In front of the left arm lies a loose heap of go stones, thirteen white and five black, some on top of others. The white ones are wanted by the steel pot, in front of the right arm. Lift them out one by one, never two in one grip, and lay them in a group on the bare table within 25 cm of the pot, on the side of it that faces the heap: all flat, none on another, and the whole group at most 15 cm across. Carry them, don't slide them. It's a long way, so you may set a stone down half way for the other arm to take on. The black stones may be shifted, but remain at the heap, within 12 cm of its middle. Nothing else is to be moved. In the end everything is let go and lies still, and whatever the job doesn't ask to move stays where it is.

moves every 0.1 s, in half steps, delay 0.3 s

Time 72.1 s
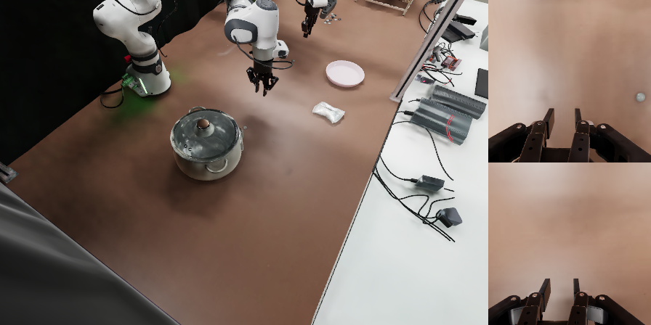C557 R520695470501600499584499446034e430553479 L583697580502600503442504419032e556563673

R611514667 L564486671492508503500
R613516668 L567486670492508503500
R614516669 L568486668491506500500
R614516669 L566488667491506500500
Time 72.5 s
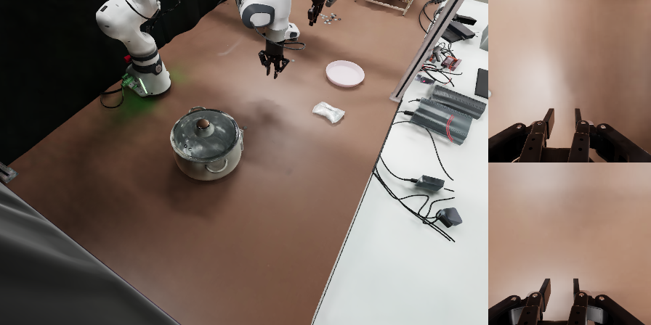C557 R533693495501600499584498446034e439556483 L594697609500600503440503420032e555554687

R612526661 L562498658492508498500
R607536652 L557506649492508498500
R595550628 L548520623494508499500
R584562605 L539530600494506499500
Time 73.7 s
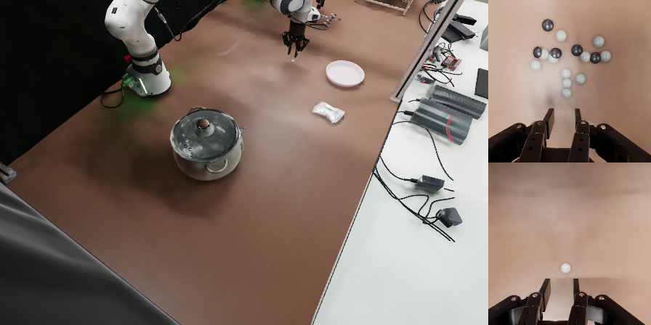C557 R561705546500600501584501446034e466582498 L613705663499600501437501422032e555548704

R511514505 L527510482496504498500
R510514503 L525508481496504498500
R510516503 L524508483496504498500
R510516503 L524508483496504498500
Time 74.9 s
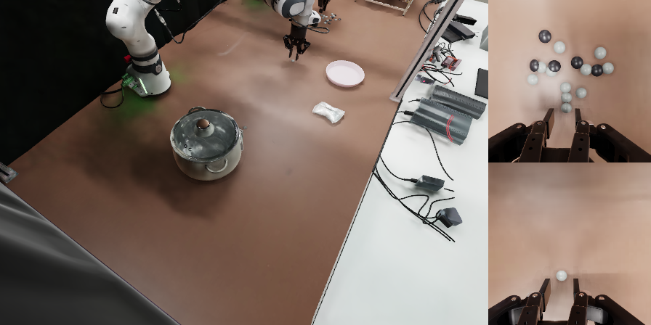C557 R563708546500600500584500445034e468586500 L617709660500600500436500423032e561551701

R496500500 L496496498
R496500500 L496496498
L496496500
L496496500
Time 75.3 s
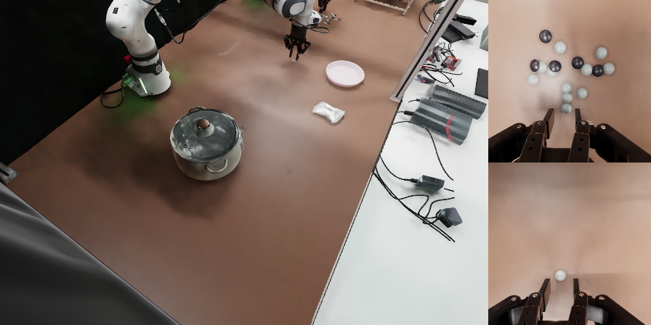C557 R564708546500600500584500445034e468586500 L617709660500600500436500423032e561551701

L497496501
L497496501
L498496504
L498496504
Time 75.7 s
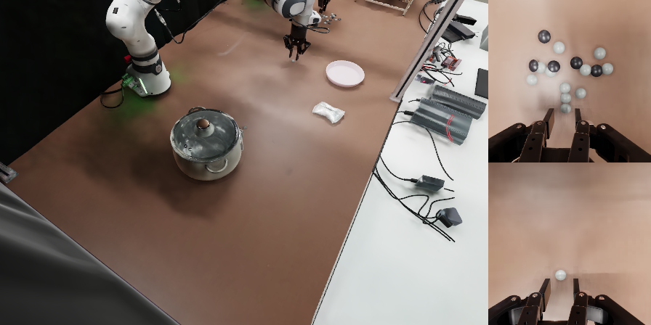C557 R563708546500600499584500445034e468586500 L617709660500600500436499423032e561551701

L496496503
L496498503
L496500503
L496500503
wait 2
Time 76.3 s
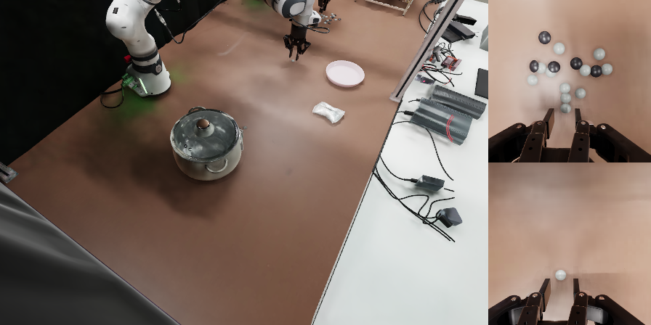C557 R563708546500600499584500445034e468586500 L617708660500600499436499423032e561551701

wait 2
R500506504 L500508500
R500512509 L500514500
R501516512 L500518500
R503522513 L503522499
R505518512 L504522497
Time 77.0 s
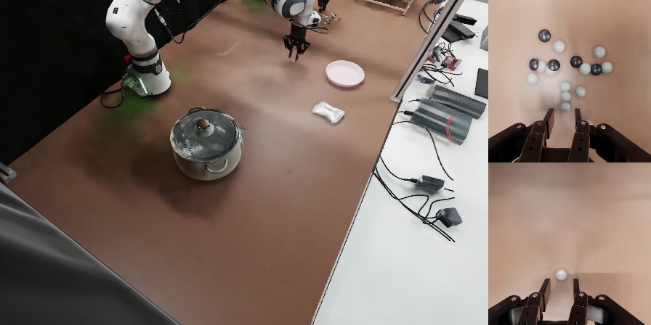C557 R563709546500600499584500445034e468586500 L617709660500600500436499423032e560551701

R509522509 L506526496
R510522507 L506530496
R513524506 L506534496
R515520505 L506530496
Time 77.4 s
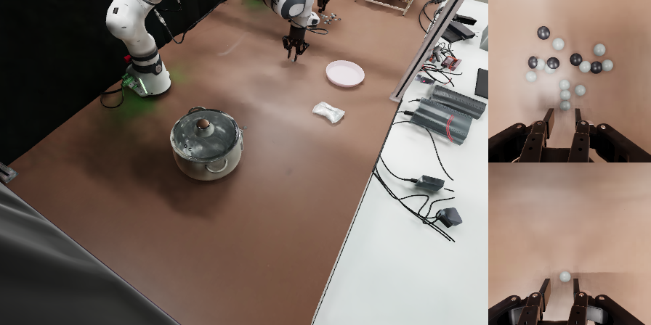C557 R562710547499600499584501446034e468587500 L616709660499600500436499423032e561551701

R517516506 L508526497
R520512505 L511520496
R521510506501502494500 L511516496
R521508504 L511516496
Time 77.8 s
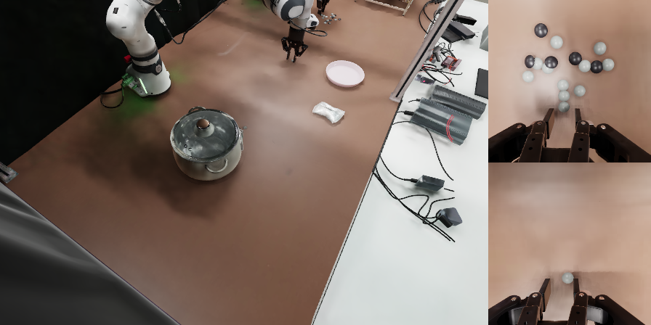C557 R561712547497600499584502446034e469588500 L616711660499600500436499423032e562552700

R517508502 L511514496
R512506499 L511514496
R505502498 L510512498
L508508497
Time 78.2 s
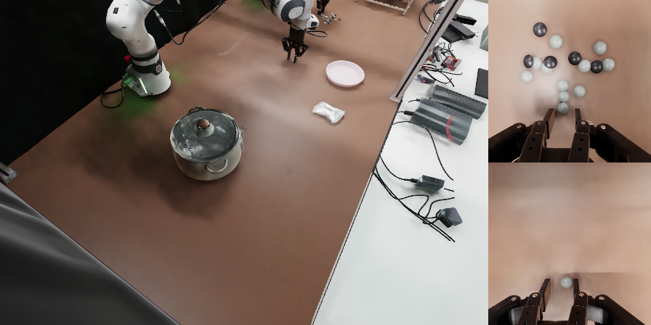C557 R562713548499600500584501445034e469589500 L616712660499600499436499423032e563552699

L505504498
hold
L499496497
L496496498
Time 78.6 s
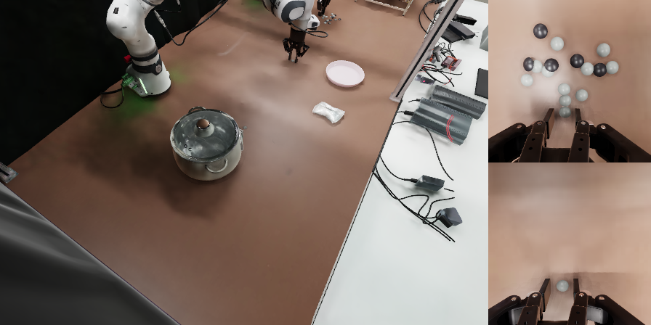C557 R563714548500600500584500445034e469589501 L617714660499600499436499423032e565554699

L496496498
L497496501
L497496501
L498496504
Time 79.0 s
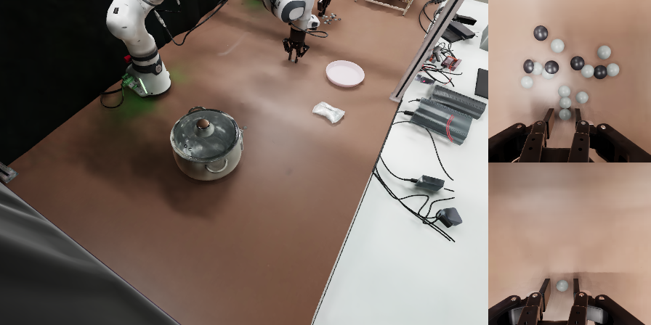C557 R563714548500600500584500445034e469589501 L617714660500600500436499423032e565554698

L499496502
L499496502
L497496501
R498498499500500500466 L497496501500500500469
R498498499500500500466 L497496501500500500469
R498498499500500500470 L497496501500500500472
R496498500500500500479 L496498503500500500482
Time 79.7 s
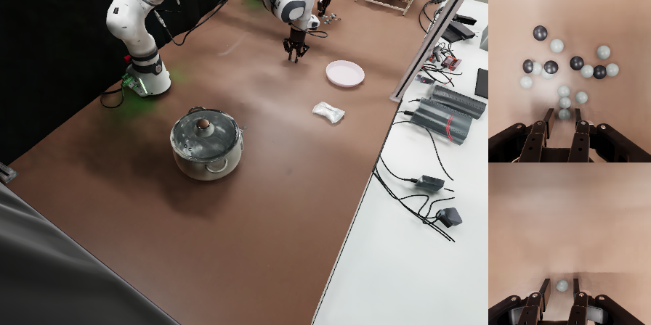C557 R563714548500600500584500445031e469589501 L617714660500600500436499423029e565554698

R496484500499500502486 L496484503500500500486
R496468500499500502486 L496468503500500500486
R488442487499500502486 L489442490502502501486
R478420473 L482422478
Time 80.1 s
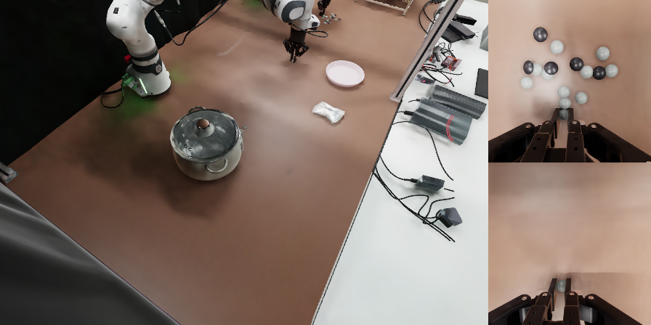C557 R564713548500600500584500445014e469589501 L617714659500600499436500423014e565553698

R450410435 L462414436500504500490
R422408401502500505490 L444414402499504502490
R392424363503498508490 L423432363499506502490
R373440338504498506490 L413448338498508504490
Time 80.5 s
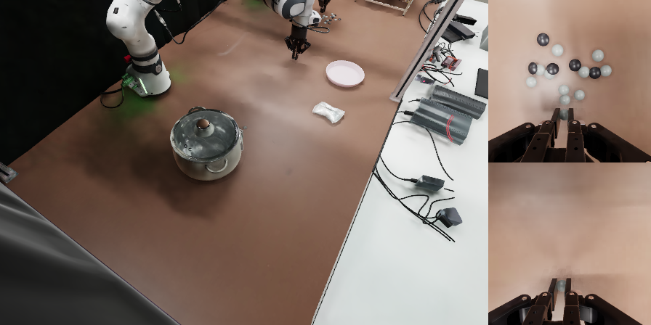C557 R565706546503600499584497445014e466584499 L617705657501600500435501424014e558550700

R364460329504496504490 L411472325500508504490
R359476331504496504490 L415490321500506504490
R358484337504494502490 L420504321500506504490
R363486344504494500490 L425516319502508505490
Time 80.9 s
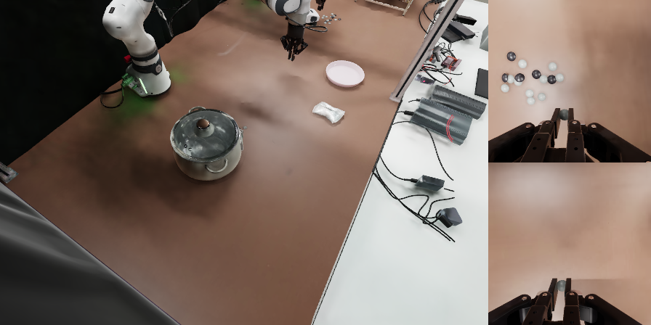C557 R555698526501600498583498444014e458572491 L607696639502600500432501427014e550548700

R366484348504494500490 L426522317502508505490
R370482348504496500490 L428524314504508506490
R377480349503496499490 L428526309504508506490
R381480349504494497490 L429524308504508506490
